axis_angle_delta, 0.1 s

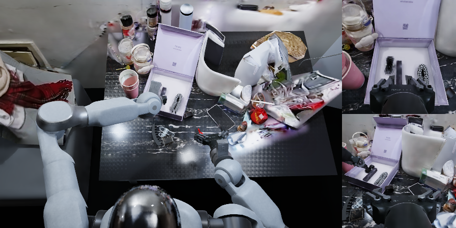R 426 -217 175, 82 12 -56, 14 -99 -2, 102. L 608 -7 87, 53 -14 -84, -26 -96 0, 29. Camera 3 -36 1371, 37 -2 -93, 0 -100 2

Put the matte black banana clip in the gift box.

left position: -0.9 0.3 0.0; rotation: 0.08 0.24 0.97 2.2; gripper: 3.8
